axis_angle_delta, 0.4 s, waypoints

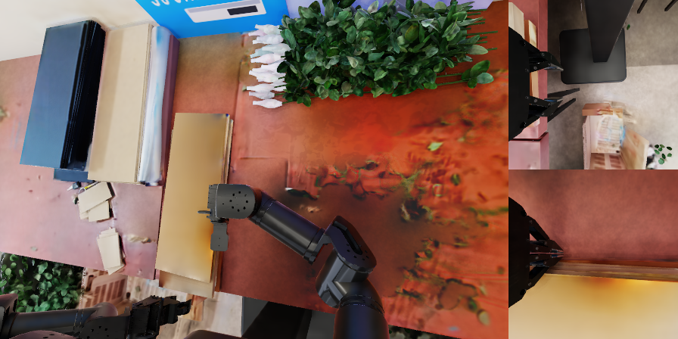R 304 145 22, 1 25 -97, 2 97 25, 2. L -31 300 17, -5 0 -100, 5 100 0, 54. Camera 303 -204 875, 13 30 -95, 4 -95 -29

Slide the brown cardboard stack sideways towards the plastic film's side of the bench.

right position: 0.0 0.8 0.1; rotation: -0.99 -0.03 0.11 7.0; gripper: 0.4
left position: 0.0 0.0 0.0; rotation: -0.17 0.59 0.79 0.1; gripper: 5.5
